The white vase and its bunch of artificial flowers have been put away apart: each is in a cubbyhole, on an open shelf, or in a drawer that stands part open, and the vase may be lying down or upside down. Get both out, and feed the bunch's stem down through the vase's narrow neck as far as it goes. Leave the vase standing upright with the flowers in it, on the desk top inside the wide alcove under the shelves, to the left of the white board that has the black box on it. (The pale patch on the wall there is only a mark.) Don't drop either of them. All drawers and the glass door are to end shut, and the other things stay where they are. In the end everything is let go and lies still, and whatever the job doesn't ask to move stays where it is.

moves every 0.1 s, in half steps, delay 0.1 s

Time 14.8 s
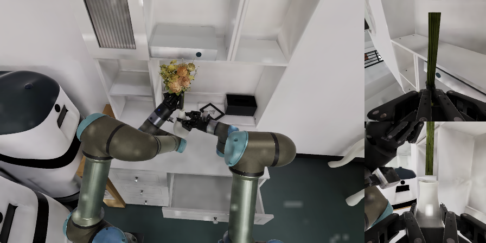C549 R502699430414511549549500587051 L507649430565449557434500575003

L500528500
L500532498
L500544498
L500552498
L500562498
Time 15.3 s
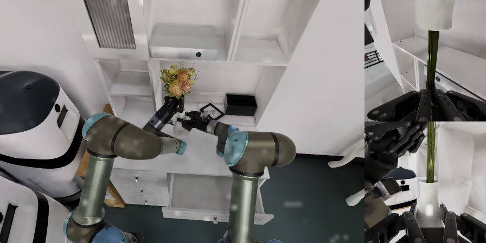C549 R502699430414511549549500587051 L507656430565449557434500575003

L500568498
L500568498
L500566500
L500550500
L500542500
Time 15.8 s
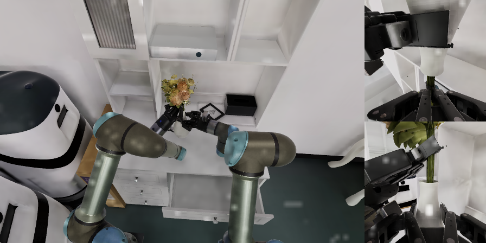C549 R502699430414511549549500587051 L507671430565449557434500575003

L500524498
L500516498
L500506498
hold
hold
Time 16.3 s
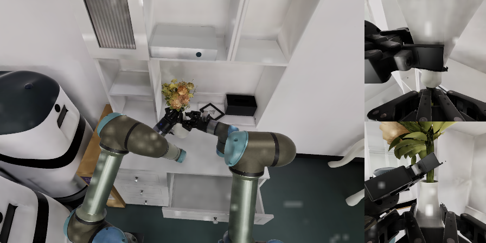C549 R502699430414511549549500587051 L507674430565449557434500575003

hold
hold
L500500500500500500540
L500500500500500500540
L500500500500500500540
L500500500500500500537
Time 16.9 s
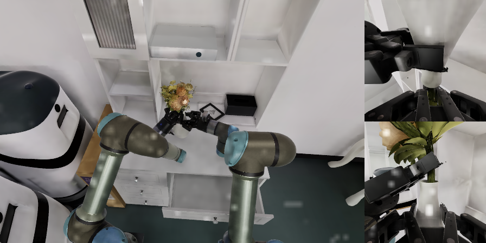C549 R502699430414511549549500587051 L507674430565449557434500575027

L500500500500500500525
L500500500500500500513
hold
hold
hold
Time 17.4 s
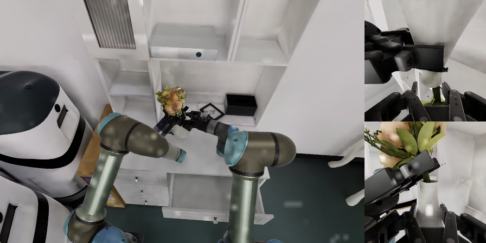C549 R502699430414511549549500587051 L507674430565449557434500575052

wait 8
L500504500
L500506500
L500512500
L500516500
L500520500
